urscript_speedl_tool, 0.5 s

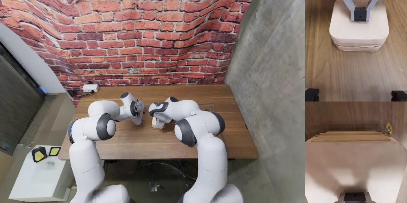R 7 1078 664, -41 91 3, -15 -4 -99, 0. L -111 1070 685, 38 92 -5, -13 0 -99, 76. Camera 1140, -2 79 62, 100 3 0

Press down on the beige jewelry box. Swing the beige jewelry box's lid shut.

speedl(in_tool([0.000, 0.000, 0.000, 0.00, 0.00, 0.00]), a=5) # right
rq_move(255) # right
speedl(in_tool([-0.001, 0.000, 0.001, 0.00, 0.00, 0.00]), a=5) # left
rq_move(0) # left
